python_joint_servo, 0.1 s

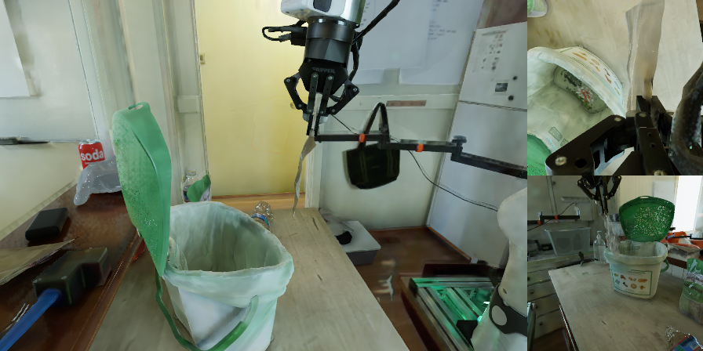R joints 108 40 -141 -120 30 92 -117, 422 -96 385, 14 3 -99, -97 20 -13, 9. Camera 507 412 485, 1 -94 -35, -100 -1 -1
arm.servo_j([1.888, 0.702, -2.462, -2.088, 0.523, 1.603, -2.045])
arm.gripper.move(0.009)

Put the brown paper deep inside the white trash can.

arm.servo_j([1.879, 0.435, -2.309, -1.784, 0.472, 1.589, -2.106])
arm.gripper.move(0.000)
